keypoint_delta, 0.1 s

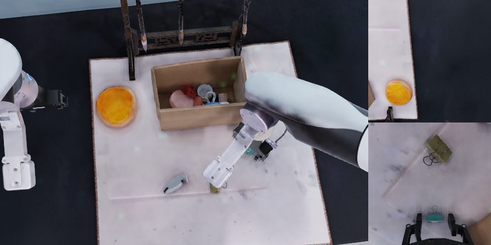R 145 978 303, 0 100 0, -74 0 67, 46. L -263 801 332, -1 97 22, -100 1 -10, 44. Camera 999, 0 94 35, 100 0 0

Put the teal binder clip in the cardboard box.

R500504499503500497497501503 L500500500504500500495500500
